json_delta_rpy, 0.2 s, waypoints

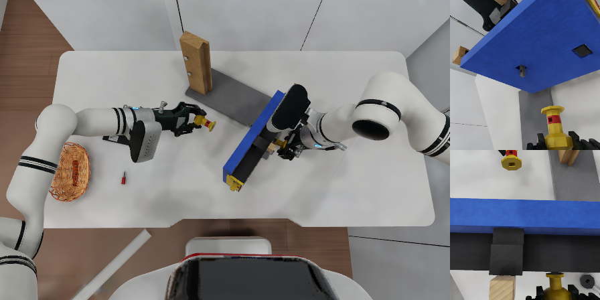R 337 -146 186, 12 18 -98, 85 -53 0, 34. L 414 79 180, 25 -76 -60, -60 37 -71, 34. Camera 147 19 872, 25 -1 -97, -2 -100 1

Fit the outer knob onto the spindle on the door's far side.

{"right": {"position": {"x": 1.8, "y": 1.1, "z": 0.7}, "rotation": {"roll": 0.0, "pitch": -0.2, "yaw": 0.1}, "grip": 0.00}, "left": {"position": {"x": 19.6, "y": -46.3, "z": 0.5}, "rotation": {"roll": 0.1, "pitch": -0.4, "yaw": -0.3}, "grip": 0.00}}
